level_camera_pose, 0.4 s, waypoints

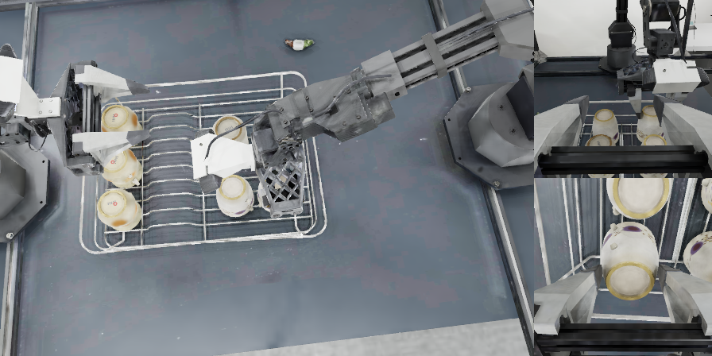R 1 693 233, -5 100 -1, -17 0 99, 53. L -178 545 282, 99 1 11, 11 1 -99, 61. Camera 794, -1 94 33, 100 2 0
R500673308495600499483500599053 L455636320599501511511501401061

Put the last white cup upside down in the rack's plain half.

R502678309497600500482500598012 L455636320599501511511501401062
